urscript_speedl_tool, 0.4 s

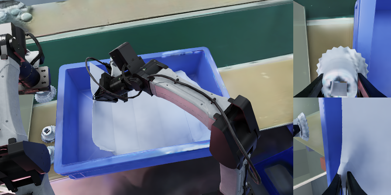R -162 590 356, -79 61 -2, 61 79 9, 9. L -341 572 373, -8 97 21, 98 4 20, 40. Camera 788, 0 86 51, 100 0 0

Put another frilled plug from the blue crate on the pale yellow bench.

speedl(in_tool([-0.019, 0.025, 0.137, -0.26, 0.00, -0.05]), a=5) # right
rq_move(255) # right
speedl(in_tool([-0.013, -0.092, 0.100, -0.04, -0.01, -0.01]), a=5) # left
rq_move(165) # left
